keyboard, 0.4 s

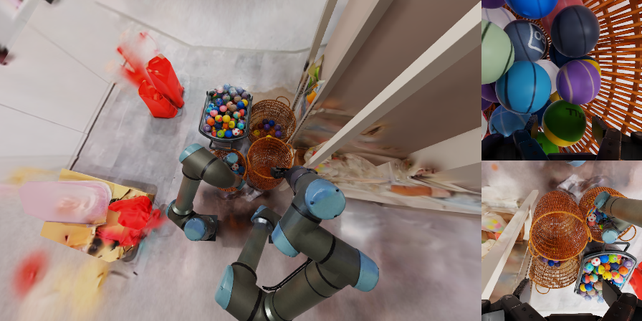R 175 636 181, 0 88 48, -100 -1 3, 88. L -178 1350 425, -37 92 16, -91 -39 12, 68. Camera 1553, -1 95 32, 100 1 0

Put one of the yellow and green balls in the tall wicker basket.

L> a5 f11 w2 x40
